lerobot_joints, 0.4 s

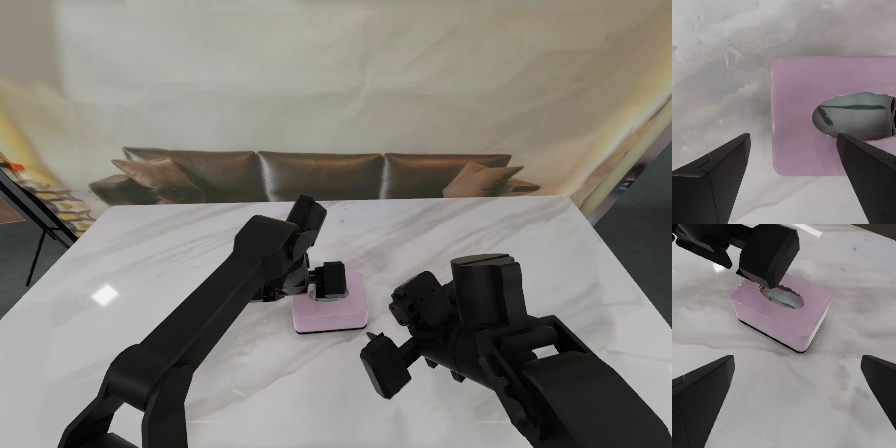R joints 12 78 64 -33 -16 -17, 358 -98 206, 59 41 -70, 57 -82 0, 85. L joints -21 126 116 -65 -7 -23, 465 69 118, 29 2 -96, 7 -100 0, 60. Camera 157 -10 617, 71 0 -70, -1 -100 -1
{"right_j1.pos": 11.9, "right_j2.pos": 77.8, "right_j3.pos": 64.2, "right_j4.pos": -33.2, "right_j5.pos": -16.4, "right_j6.pos": -16.7, "right_grip.pos": 99, "left_j1.pos": -20.6, "left_j2.pos": 125.9, "left_j3.pos": 116.4, "left_j4.pos": -65.1, "left_j5.pos": -6.8, "left_j6.pos": -23.5, "left_grip.pos": 69}

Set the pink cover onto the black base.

{"right_j1.pos": 11.9, "right_j2.pos": 77.8, "right_j3.pos": 64.2, "right_j4.pos": -33.2, "right_j5.pos": -16.4, "right_j6.pos": -16.7, "right_grip.pos": 100, "left_j1.pos": -20.6, "left_j2.pos": 122.4, "left_j3.pos": 116.3, "left_j4.pos": -68.5, "left_j5.pos": -6.8, "left_j6.pos": -23.6, "left_grip.pos": 69}
